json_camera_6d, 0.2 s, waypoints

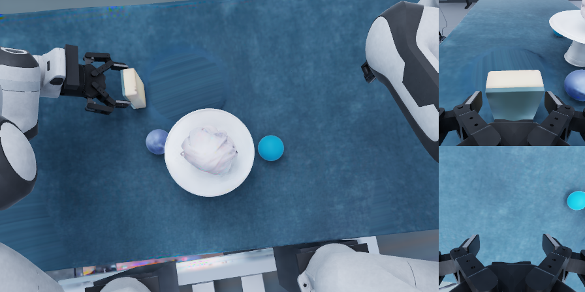R 332 -147 776, 0 22 97, -95 30 -7, 85. L -227 -147 973, 84 3 54, 11 97 -22, 85. Camera 994, 0 -22 -97
{"right": {"position": [0.332, -0.147, 0.776], "rotation": [0.310, 0.926, -0.213, -0.951, 0.302, -0.072], "gripper": 0.085}, "left": {"position": [-0.227, -0.147, 0.973], "rotation": [0.530, -0.246, -0.812, 0.113, 0.969, -0.221], "gripper": 0.085}}

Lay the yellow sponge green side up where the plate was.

{"right": {"position": [0.333, -0.146, 0.777], "rotation": [0.307, 0.927, -0.216, -0.952, 0.297, -0.080], "gripper": 0.085}, "left": {"position": [-0.224, -0.144, 0.980], "rotation": [0.552, -0.249, -0.796, 0.121, 0.968, -0.219], "gripper": 0.085}}
